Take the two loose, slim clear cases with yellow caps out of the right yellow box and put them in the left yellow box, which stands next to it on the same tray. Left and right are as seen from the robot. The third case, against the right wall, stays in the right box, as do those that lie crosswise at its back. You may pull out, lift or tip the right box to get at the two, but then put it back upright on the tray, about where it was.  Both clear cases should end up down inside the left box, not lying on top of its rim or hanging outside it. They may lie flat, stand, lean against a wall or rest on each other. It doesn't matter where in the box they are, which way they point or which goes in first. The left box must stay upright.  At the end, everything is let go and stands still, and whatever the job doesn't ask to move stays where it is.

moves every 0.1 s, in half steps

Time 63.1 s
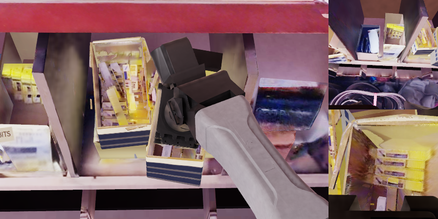C558 R503687350487589544598518493019 L434632293495569573600500507073

R500506500
R500506498
R500506500
R500504500
R500504500
R500504500500500500487
R500504500500500500487
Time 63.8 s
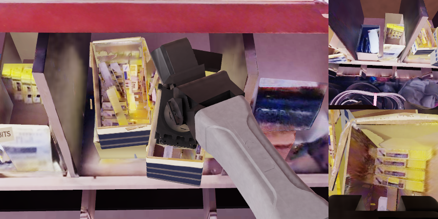C558 R503687350487589544598518493013 L434632293495569573600500507073

R502502500500500500494
R502502500500500498495
R502502500500500498495
R500502498500500498495
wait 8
R498460518516498501490
R494420538530496505490
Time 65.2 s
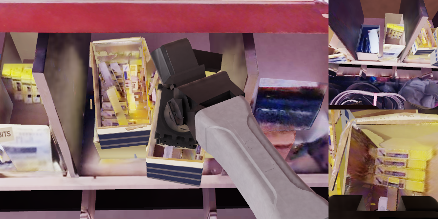C558 R503687350486589544598518493012 L434632293495569573600500507073

R494398548546494504490
R493376558560490504490
R493368554566490502490
R491356557572490503490
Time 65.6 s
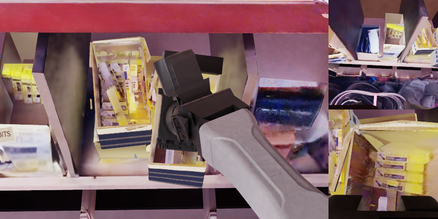C558 R504687350485584553598518499012 L434632293495569573600500507073

R489360557562494506490
R489358551562496506490
R490360545562496504490
R493360529564496502490
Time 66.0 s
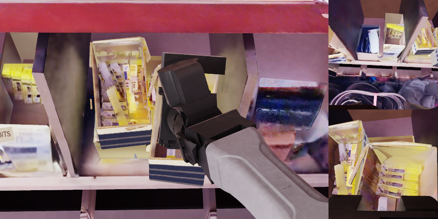C558 R504681353485571569599516505012 L434632293495569573600500507073

R487352529566494502490
R485354535558494505490
R484360541547496508490
R489358535551498509490
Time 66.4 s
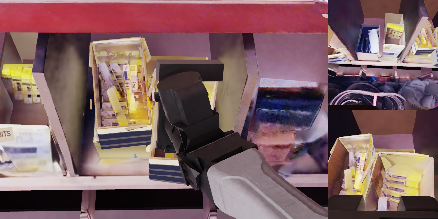C558 R503677354483560578598514511012 L434632293495569573600500507073

R494356520556498507490
R497354506560496506490
R491344507564496504490
R487348515556496505490
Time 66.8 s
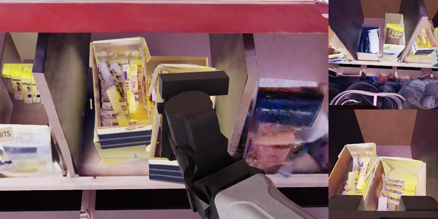C558 R504673351482548586598511515012 L434632293495569573600500507073

R487342513558496505490
R493356515548498506490
R498356504550498505490
R496364502544500502490
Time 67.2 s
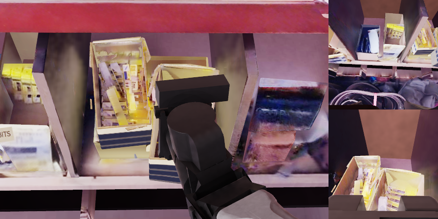C558 R503666351480535591598508519012 L434632293495569573600500507073

R496374496540500502490
R496378496536498501490
R499384494532498503490
R503388492530500503490
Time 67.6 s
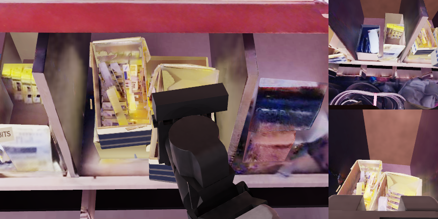C558 R503663349479529593598504520012 L434632293495569573600500507073

R500392496528500503490
R498398500526500504490
R496402504524500506490
R497404506522500506490
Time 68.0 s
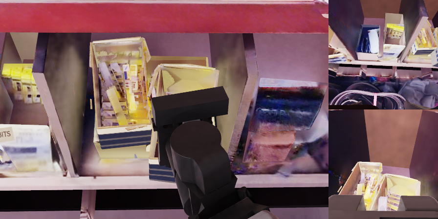C558 R503662348479526594598502521012 L434632293495569573600500507073

R499406506520500506490
R499408506520500506490
R498414504518500506490
R498432504516500505490
